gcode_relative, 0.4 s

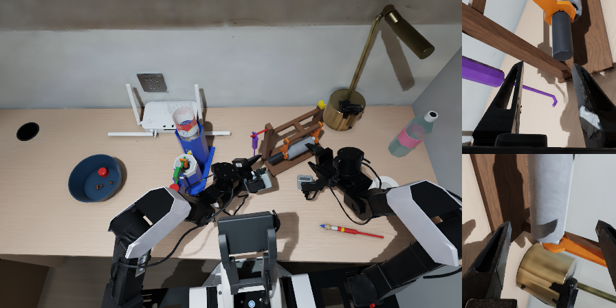R 358 -229 105, 81 31 -50, 46 18 87, 66. L 345 -78 116, 61 -72 -32, -68 -26 -69, 36. Camera 1 15 851, 47 -1 -88, -12 -99 -5

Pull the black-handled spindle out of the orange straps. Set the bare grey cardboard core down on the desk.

T1 G91 G1 X0.2 Y-0.3 Z-0.6 A-0.1 B-0.1 C0.0 S64.8
T2 G91 G1 X3.0 Y-9.0 Z-5.9 A0.1 B-3.9 C-0.2 S35.7
